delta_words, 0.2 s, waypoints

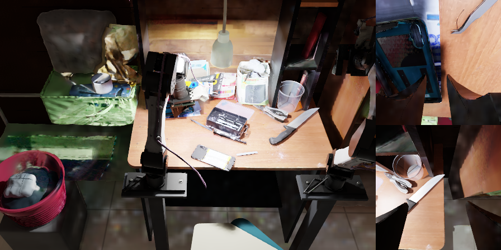R 549 719 961, -1 55 84, 100 3 0, 87. L -50 1004 1052, 17 99 3, 9 1 -100, 30. Camera 1033, 0 72 70, 100 0 0

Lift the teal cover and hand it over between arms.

R right 0 tipaway 0 L left 1 down 8 near 2 tipaway 0 open 1
